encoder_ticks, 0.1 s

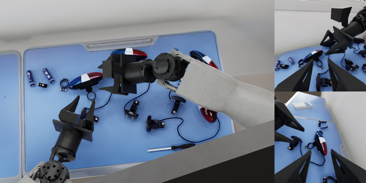R joints -13 -35 44 104 -7 -21 31, 490 26 68, 33 78 -54, 94 -27 19, 57. L joints -2 54 -50 -115 34 -8 -17, 433 91 83, 80 -56 -20, -58 -82 -1, 42. Camera 150 37 964, 29 -9 -95, -31 -95 0
1903,1646,2554,3232,1964,1804,2405,57,2028,2660,1476,734,2437,1960,1850,42

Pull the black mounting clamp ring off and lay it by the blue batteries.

1851,1642,2586,3183,1993,1891,2474,58,2028,2662,1478,731,2439,1962,1848,43
